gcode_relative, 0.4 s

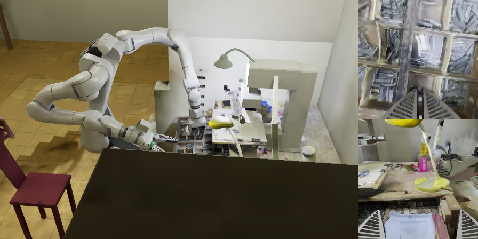R 357 -261 155, 94 0 -35, -1 -100 -2, 119. L 464 191 -122, 13 0 -99, 98 17 13, 7. Camera 514 -1551 1217, -8 82 -56, 99 10 0

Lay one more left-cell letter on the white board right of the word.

T2 G91 G1 X1.7 Y-0.5 Z-4.3 A0.0 B0.0 C0.0 S8.2
